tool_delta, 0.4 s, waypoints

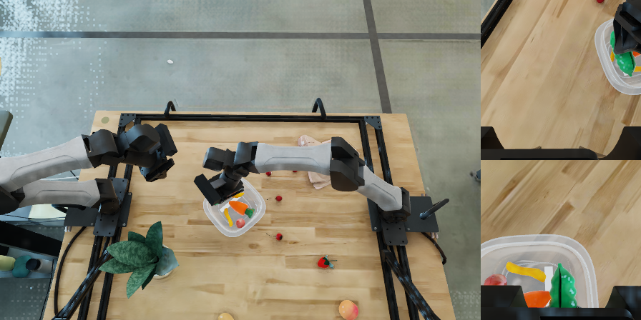R -51 973 331, -37 89 -25, -60 -3 80, 27. L -262 896 378, 45 86 21, 42 0 -91, 45. Camera 1035, -1 91 42, 100 1 0

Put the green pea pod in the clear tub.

R493500506503497503473 L500500500500500500499
